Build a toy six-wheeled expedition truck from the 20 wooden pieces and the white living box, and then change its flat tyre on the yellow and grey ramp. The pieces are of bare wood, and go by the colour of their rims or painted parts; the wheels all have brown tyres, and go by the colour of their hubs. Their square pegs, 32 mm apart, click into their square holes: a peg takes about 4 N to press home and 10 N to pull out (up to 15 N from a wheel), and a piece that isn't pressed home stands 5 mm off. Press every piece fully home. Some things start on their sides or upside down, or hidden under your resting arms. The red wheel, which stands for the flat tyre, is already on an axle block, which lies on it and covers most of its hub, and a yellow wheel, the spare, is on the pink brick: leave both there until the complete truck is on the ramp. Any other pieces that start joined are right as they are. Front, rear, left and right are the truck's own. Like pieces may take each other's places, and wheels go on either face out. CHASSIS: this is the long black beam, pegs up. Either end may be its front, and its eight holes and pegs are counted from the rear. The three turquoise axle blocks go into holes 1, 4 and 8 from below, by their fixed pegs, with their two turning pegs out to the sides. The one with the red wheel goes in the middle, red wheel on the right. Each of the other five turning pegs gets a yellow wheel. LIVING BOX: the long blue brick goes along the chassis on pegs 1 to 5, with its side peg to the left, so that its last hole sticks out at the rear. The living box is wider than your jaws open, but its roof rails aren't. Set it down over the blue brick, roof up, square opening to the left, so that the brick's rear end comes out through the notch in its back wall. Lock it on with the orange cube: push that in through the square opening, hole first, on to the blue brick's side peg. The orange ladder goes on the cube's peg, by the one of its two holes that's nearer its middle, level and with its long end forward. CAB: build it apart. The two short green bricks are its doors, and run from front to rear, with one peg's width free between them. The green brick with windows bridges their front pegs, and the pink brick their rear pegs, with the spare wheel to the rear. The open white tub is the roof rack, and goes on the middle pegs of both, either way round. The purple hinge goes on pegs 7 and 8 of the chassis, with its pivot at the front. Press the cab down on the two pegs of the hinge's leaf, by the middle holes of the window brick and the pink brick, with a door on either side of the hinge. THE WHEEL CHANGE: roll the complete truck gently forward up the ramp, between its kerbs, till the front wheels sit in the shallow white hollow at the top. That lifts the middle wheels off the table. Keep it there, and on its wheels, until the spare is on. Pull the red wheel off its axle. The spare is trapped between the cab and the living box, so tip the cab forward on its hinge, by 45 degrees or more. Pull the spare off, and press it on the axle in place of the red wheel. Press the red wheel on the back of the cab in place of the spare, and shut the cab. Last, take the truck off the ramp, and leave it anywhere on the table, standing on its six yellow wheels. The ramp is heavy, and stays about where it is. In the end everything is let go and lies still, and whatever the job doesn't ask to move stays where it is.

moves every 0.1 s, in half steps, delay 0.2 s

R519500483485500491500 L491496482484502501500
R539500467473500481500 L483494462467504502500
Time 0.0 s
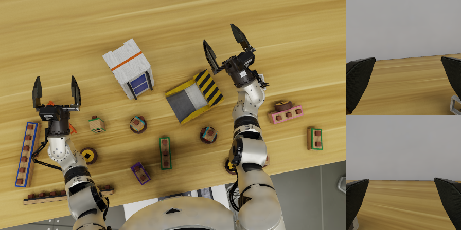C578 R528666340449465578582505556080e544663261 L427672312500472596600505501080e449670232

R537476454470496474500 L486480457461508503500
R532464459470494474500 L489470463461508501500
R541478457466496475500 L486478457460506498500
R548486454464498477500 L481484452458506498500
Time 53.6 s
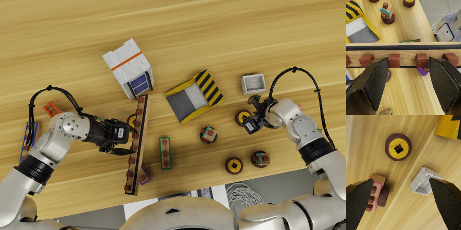C578 R558701298496598518436483575068e578643246 L476682271567573485485493401045e426638237

R494510499500482490500 L521534520507504497490
R496508497499488494500 L515522517507502497490
R492512498502480490500 L508506512
R486516499503468486500 L502496509
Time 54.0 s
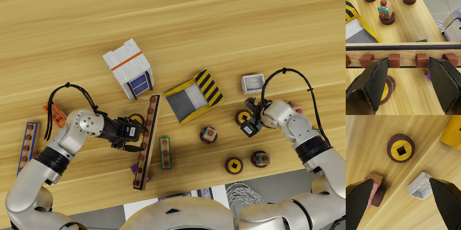C578 R557703297500598518426488567068e577644247 L481691274568572483480496402045e430645241

R487512502502474488500 L503492507
R490512500500476488500 L503490507
R490514498500476488500 L503490507
R490516498501474486500 L503490507
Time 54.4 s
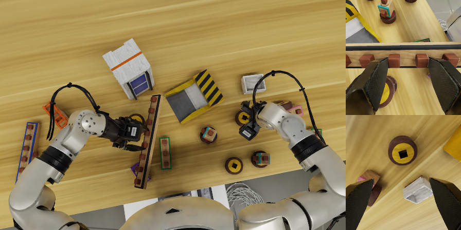C578 R556705297504598519417493555068e577645248 L481692274568572484480496402045e431646241

R490516498501474486500 L503492507
R490514500501474486500 L503492507
R490514500501474486500 L503494505
R492510498500482492500 L502496502
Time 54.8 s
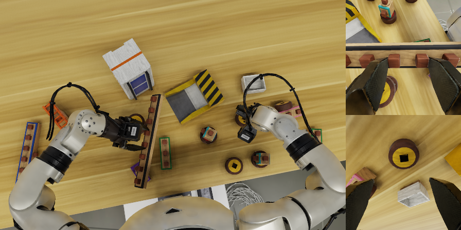C578 R554707297509597521410499543068e576646249 L481691274568572484480497402045e431645241

R494506499501490496500
R496502501
R496500501
R496500501
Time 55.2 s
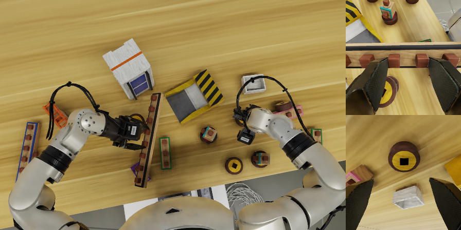C578 R554709296512597522406504534068e575647250 L482691275568572485481498402045e431645242

R494500501
hold
hold
hold
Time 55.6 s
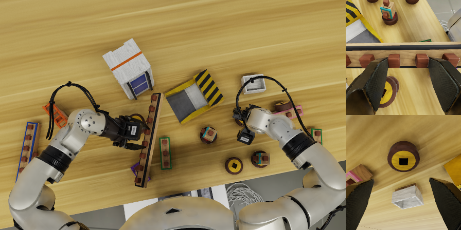C578 R553709296512597522406504534068e575647250 L482691275568572485480498402045e431645242

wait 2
R500522502500500502500
R501540504499500504500
R505540505
R507536503
R506532501
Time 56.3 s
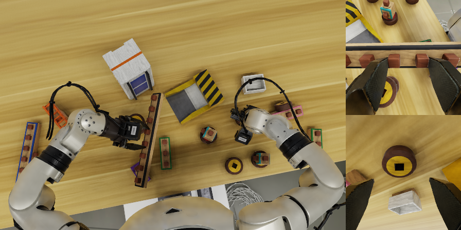C578 R552714297509597522406501534068e573649251 L482691275568572485480498402045e431645242

R506530499
R506518499
R504514501
R504514501
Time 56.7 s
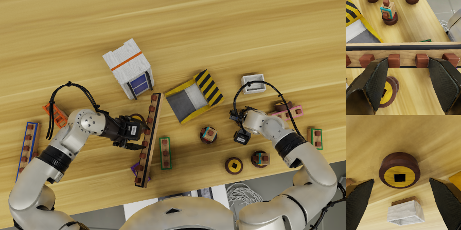C578 R553718297509597522406502533068e572652251 L482691275568572485480498402045e431645242

R504518501
R504518501
R504518501
R504512501
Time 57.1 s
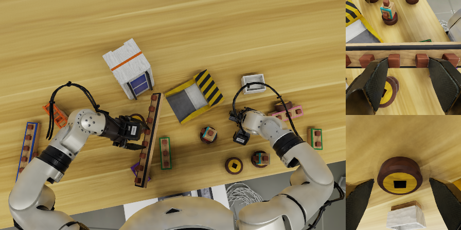C578 R552721297509597522406502533068e571653251 L482691275568572485480498402045e431645242

R504506499
R504502499
R502502498
hold
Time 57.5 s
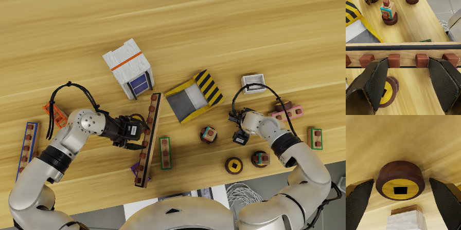C578 R553722297510597522406502533068e570654252 L482691275568572485480498402045e431645242

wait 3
R502502498500500500460
R502502498500500500460
R502500500500500500460
R502500500500500500460
R502500500500500500460
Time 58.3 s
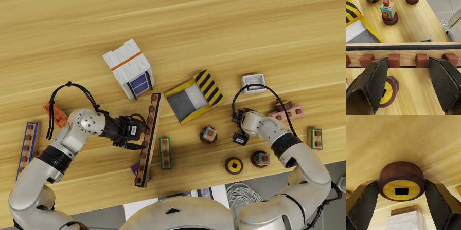C578 R553723297509597522406502533051e570654251 L482691275568572485480498402045e431645242

R502500500500500500460
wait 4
R499470504502504500490
R497442506506508501490
R486444518519518510490
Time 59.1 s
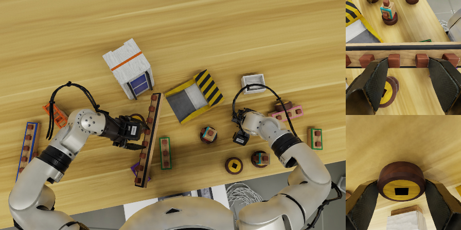C578 R554722297511597522406503533051e571653251 L482691275568572485480498402045e431645242

R477462526528524515490
R487458534534530513490
R494442540539530510490
R507408538542524506490
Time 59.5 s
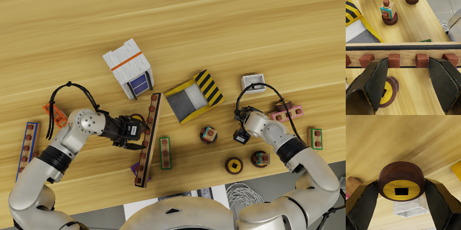C578 R553715299510594532411494546051e574651247 L482691275568572485480498402045e431645242

R520384534542520504490
R522366523533504500490
R518362512523490498490
R513374494507474497490
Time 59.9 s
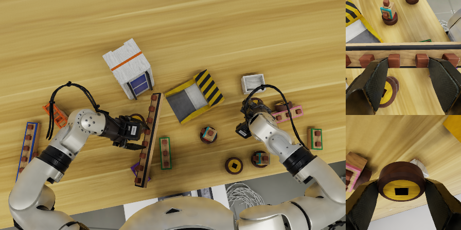C578 R558701303515587548417485554051e577647243 L482691275568572485480498402045e431645242

R506390481496464499490
R499422473486460499490
R486442477484458501490
R483460481483460503490
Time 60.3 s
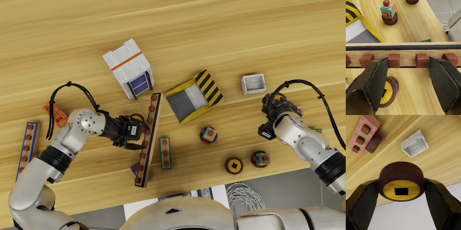C578 R566681298514587548408493540051e582627238 L482691275568572485480498402045e431645242

R496470477482462499490
R508502457476466495490
R515528442473468495490
R515526456480478496490
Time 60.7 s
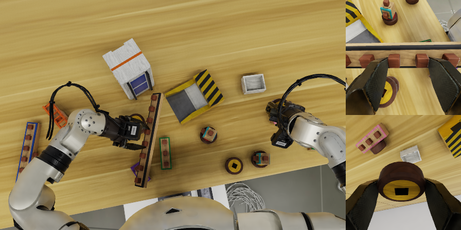C578 R564678292504593537402497518051e582622235 L482691275568572485480498402045e431645242

R516534458487486495490
R517546454490492498490
R518554448490490498490
R513542462493492497490
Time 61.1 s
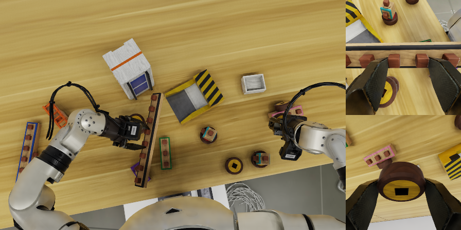C578 R567683285503596529400500509051e583624233 L482691275568572485480498402045e431645242

R512536468494494497490
R512534472
R512534472
R508528477
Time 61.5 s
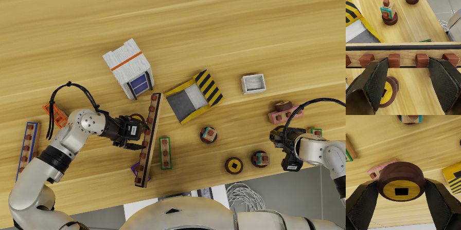C578 R569691278502597525400501505051e584630228 L482691275568572485480498402045e431645242

R506524481
R503520482
R503516484
R503514486
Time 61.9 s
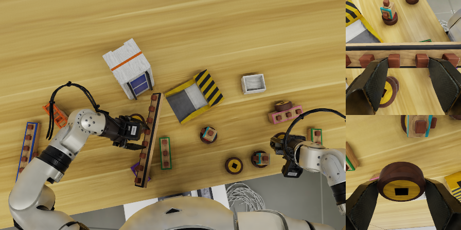C578 R571695275503597525400502504051e584633225 L482691275568572485480498402045e431645242

R503514486
R503516486
R502512490
R500506492
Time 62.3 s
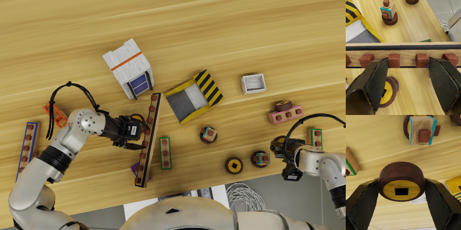C578 R572698273503597525400502504051e583634223 L482691275568572485480498402045e431645242

R499502494
R499502496
hold
R499502496
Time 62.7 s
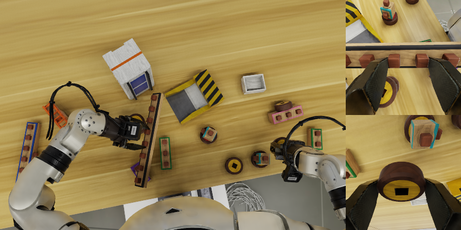C578 R572699272503597525400502504051e583635223 L482691275568572485480498402045e431645242

hold
hold
hold
hold
hold
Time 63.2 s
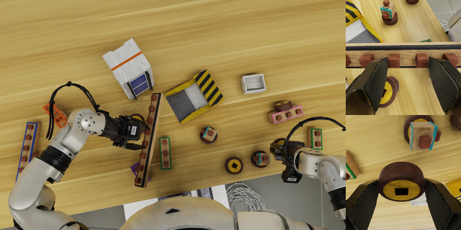C578 R571699272502597525400501504051e583635222 L482691275568572485480498402045e431645242

hold
R486504489
R472510476
R477508481
R475508481498496500490
R476508479
R472510474
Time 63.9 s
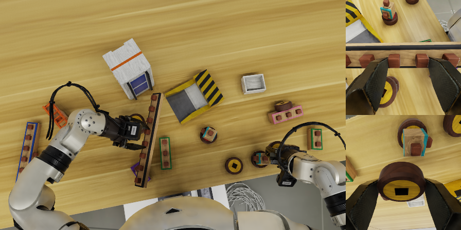C578 R568700269503597526400502504051e583636220 L482691275568572485480498402045e431645242

R481508482
R485510485
R488514488
R488516488
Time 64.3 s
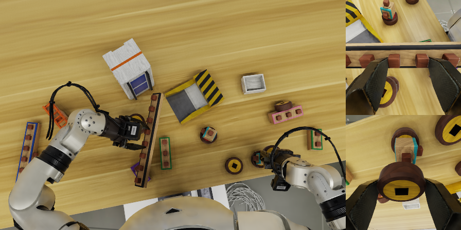C578 R565701267503597525400502503051e582638218 L482691275568572485480498402045e431645242

R494514491
R495514493
R497516495
R499516496
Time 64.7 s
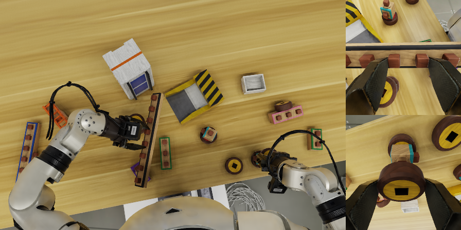C578 R564703265503597525400502503051e582639218 L482691275568572485480498402045e431645242

R499512496
R499508496
R497506495
R497504495
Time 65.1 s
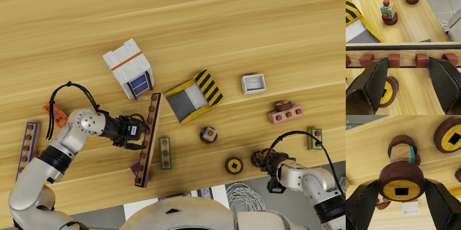C578 R564705265503597525400502503051e582640218 L482691275568572485480498402045e431645242

R496502497
R496502497
R496502497
hold
